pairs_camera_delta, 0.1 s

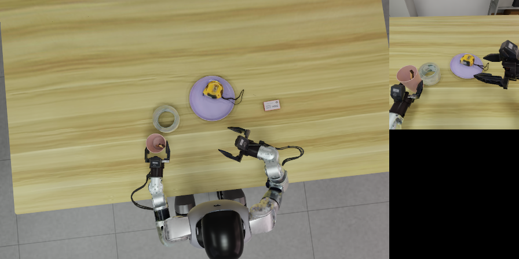R 113 37 1179, -84 -30 45, -39 91 -12, 83. L -146 56 1296, 2 -99 16, -100 -2 2, 66. Camera 1412, 0 -7 -100

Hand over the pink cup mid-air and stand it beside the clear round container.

R: position x=+0 y=+0 z=+0 rotation rx=+0.0 ry=+0.0 rz=+0.1 grip=+2 | L: position x=-5 y=+6 z=+35 rotation rx=-0.5 ry=-0.8 rz=-3.5 grip=-41
